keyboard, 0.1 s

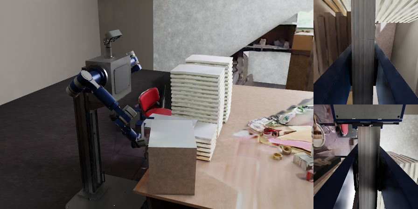R -95 874 1949, 17 1 98, -1 -100 1, 14. L -33 874 2061, 99 0 -10, 0 -100 0, 14. Camera 1054, 0 34 94, 100 0 0

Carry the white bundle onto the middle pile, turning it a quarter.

R> x14 L> x14
